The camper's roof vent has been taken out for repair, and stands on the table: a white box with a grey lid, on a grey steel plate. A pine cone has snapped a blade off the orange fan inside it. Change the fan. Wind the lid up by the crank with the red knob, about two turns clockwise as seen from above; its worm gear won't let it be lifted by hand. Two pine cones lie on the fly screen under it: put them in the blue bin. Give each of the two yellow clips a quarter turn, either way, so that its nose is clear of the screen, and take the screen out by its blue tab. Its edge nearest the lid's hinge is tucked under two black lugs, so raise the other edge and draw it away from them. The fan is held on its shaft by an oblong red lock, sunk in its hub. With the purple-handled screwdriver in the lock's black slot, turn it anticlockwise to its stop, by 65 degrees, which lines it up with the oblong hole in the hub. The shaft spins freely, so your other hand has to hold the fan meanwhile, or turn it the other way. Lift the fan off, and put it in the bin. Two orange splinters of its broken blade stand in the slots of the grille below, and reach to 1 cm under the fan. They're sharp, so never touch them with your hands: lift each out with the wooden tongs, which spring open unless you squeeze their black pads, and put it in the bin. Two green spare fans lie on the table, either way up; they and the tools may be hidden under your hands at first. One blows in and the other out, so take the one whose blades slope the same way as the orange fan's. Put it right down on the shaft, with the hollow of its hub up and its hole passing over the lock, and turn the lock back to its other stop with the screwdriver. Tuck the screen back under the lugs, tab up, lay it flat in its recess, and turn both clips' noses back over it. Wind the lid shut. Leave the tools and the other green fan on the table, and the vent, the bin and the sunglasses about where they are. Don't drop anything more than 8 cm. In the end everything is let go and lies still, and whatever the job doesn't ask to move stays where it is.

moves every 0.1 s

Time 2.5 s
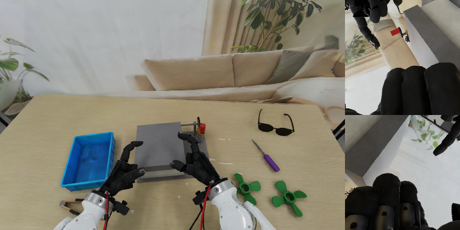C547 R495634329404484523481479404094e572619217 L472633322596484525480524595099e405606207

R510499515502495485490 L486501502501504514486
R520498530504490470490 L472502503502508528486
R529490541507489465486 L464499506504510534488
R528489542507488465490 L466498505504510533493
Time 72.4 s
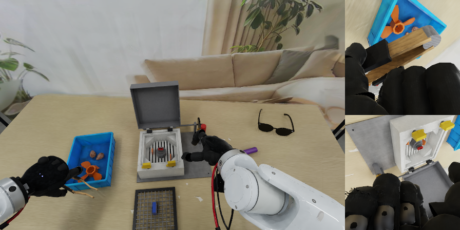C547 R509627329420555524456473414050e599601242 L411636312512599508533488594041e370558208

L537477531517517514500e489496533
L546484538521520516500e485480566
L551489542523523519500
L554498544524526522500
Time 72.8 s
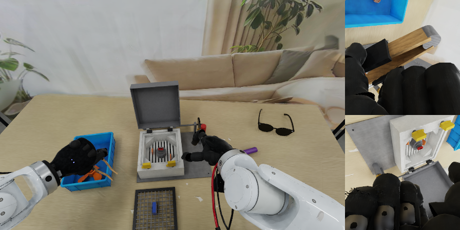C547 R509627329420555524456473414050e599601242 L429628330494592540563473573041e368546241

L559503550528529527500e549455645
L574507557531534529500e567489625
L577508557531533527500e571509593
L555509548525525522500
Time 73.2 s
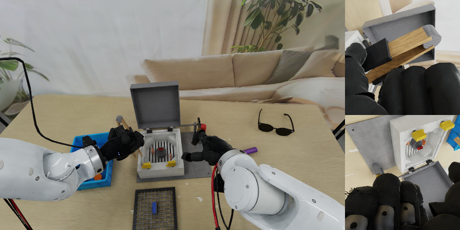C547 R509627329420555524456473414050e599601242 L456629351491561578595482526041e391538285

L539509540520519517500
L527514532517515514500
L522520526515513513500
L510515514508507507500
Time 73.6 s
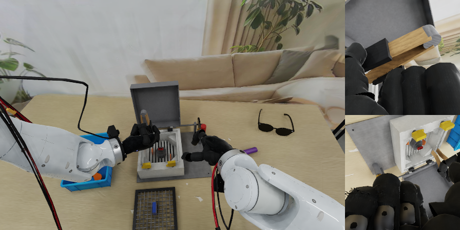C547 R509627329420555524456473414050e599601242 L468634362499541591600496503041e405544295

L501505506502501502500
L499500502
hold
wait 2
L491481489
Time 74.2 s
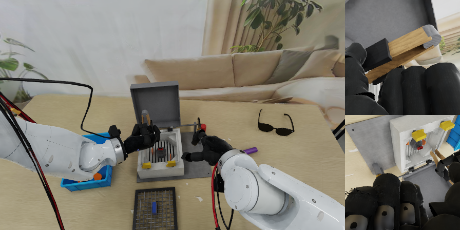C547 R509627329420555524456473414051e599601242 L468634362499540592600498501041e404544295

L481462478
L469459471
L463465467
L456472464
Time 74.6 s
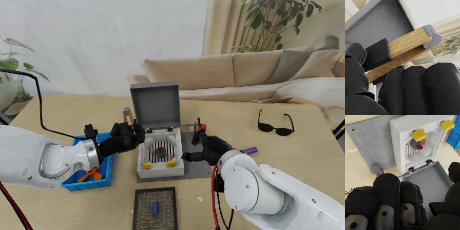C547 R509627329420555524456473414051e599601242 L457621352500539592600498501041e393531286

L455473464
L454473463e455484434
L453473463e458488425
L458477465
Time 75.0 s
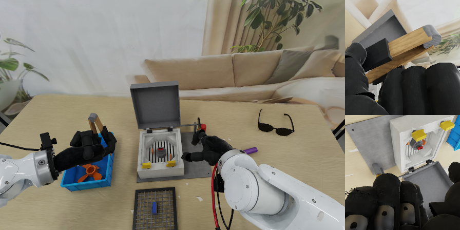C547 R509627329420555524456473414051e599601242 L436609336500540592600498501041e376523260

L463481466
L476496467e493490467
L487508468e491504474
L506524470
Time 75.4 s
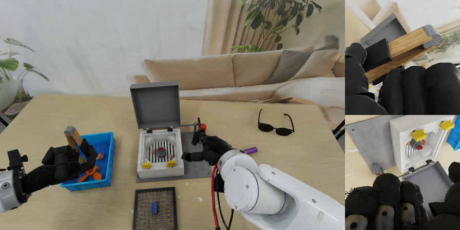C547 R509627329420555524456473414051e599601242 L429609323500539592600499501041e372522246

L518535473
L528540478
L532538485
L532528502
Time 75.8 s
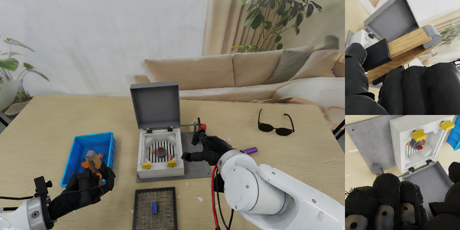C547 R509627329420555524456473414051e599601242 L440624315500540592600499501041e366546236

L531519516
L530503535500498498500
L531494547
L532488555500499499500
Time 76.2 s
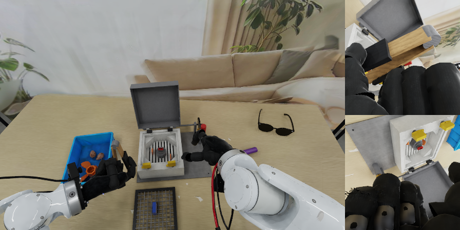C547 R509627329420555524456473414051e599601242 L453627328499542591600498503041e372576229

L532488557
L531487557500500498500
L530489554
L521503549
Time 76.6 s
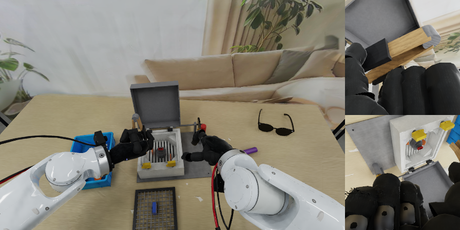C547 R509627329420555524456473414051e599601242 L466624350499543590600496503041e383593242

L514515544500500500500
L505529537
L501533533e518506528
L498524519e509501518
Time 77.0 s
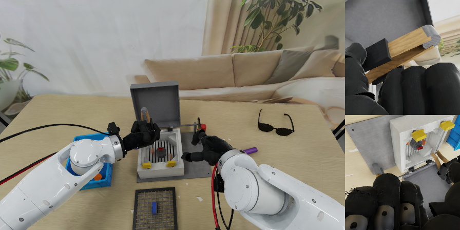C547 R509627329420555524456473414051e599601242 L468634364499543590600496503041e392598253

L499509507
L502500501
L502499500
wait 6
L500510500
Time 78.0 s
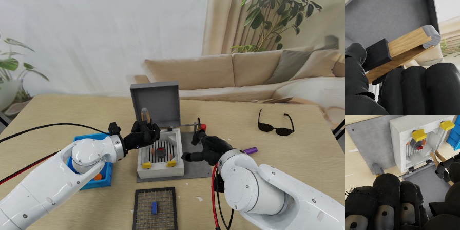C547 R509627329420555524456473414051e599601242 L468635365499543590600496503041e393599255

L500521500
L498529499
L498529499
L498526499e502499506
